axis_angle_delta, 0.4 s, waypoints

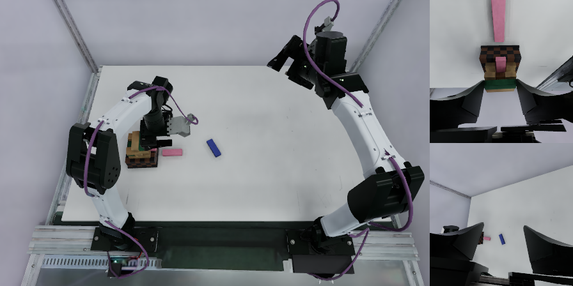R 444 -175 327, 84 29 -46, 0 -85 -53, 92. L 318 256 111, 0 4 -100, -100 -9 -1, 73. Camera -157 15 945, 49 1 -87, 2 -100 -1

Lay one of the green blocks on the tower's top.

right position: 0.0 0.0 0.0; rotation: 0.28 -0.92 0.29 0.1
left position: -0.1 -0.1 -0.1; rotation: -0.08 -0.46 -0.89 0.8; gripper: 9.1
